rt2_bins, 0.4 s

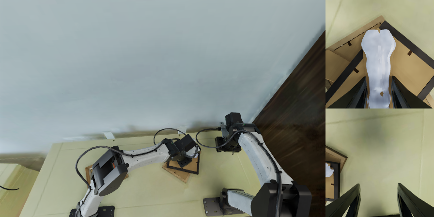R 231 -339 117, 17 -2 -99, -9 -100 1, 54. L 226 -154 43, 19 -39 -90, -92 -40 -2, 38. Camera -70 -22 822, 64 -3 -77, -7 -100 -1

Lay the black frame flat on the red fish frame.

0 128 128 128 128 128 128 111 129 126 161 127 128 129 255
